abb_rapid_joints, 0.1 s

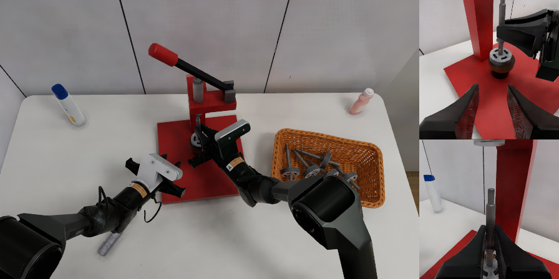R joints 34 129 -60 1 -60 -2, 454 18 143, 81 58 -8, 58 -81 -2, 10. L joints -30 104 -33 5 -38 -2, 368 98 122, 76 -46 -46, -52 -85 0, 35. Camera 6 5 927, 47 -1 -88, -2 -100 0
T_ROB_R: MoveAbsJ [34.1,129.1,-60.5,0.5,-59.5,-2.4], vmax, fine, tool0;
T_ROB_R: g_MoveTo 10.1;
T_ROB_L: MoveAbsJ [-29.8,103.9,-33.0,4.7,-37.9,-2.0], vmax, fine, tool0;
T_ROB_L: g_MoveTo 35.3;

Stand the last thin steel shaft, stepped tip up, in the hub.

T_ROB_R: MoveAbsJ [33.6,130.7,-59.4,-0.2,-63.1,-1.7], vmax, fine, tool0;
T_ROB_R: g_MoveTo 0.0;
